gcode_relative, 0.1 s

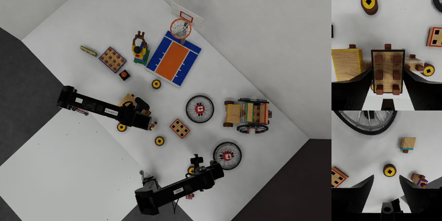R 227 -416 79, -2 -1 -100, -62 -78 2, 68. L 221 -21 85, 21 1 -98, 10 -100 1, 63. Camera 244 -179 1233, 8 7 -99, 71 -70 0

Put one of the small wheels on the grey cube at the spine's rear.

T1 G91 G1 X-1.6 Y0.2 Z-5.3 A0.1 B-0.3 C-0.6 S67.0
T2 G91 G1 X0.0 Y0.0 Z0.0 A0.0 B0.0 C0.0 S22.2
